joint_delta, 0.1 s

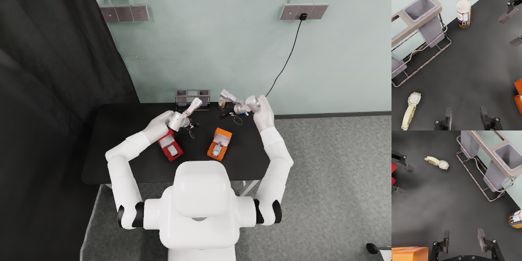R joints 68 32 -58 -52 22 30 62, 618 -165 166, 31 59 -75, 89 -46 0, 48. L joints -73 26 81 -81 -89 51 23, 566 6 151, 48 -36 -80, -63 -77 -3, 48. Camera -111 23 1227, 50 -2 -87, -3 -100 1

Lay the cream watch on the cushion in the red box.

R500500500500500500500501 L474516521525544494422501
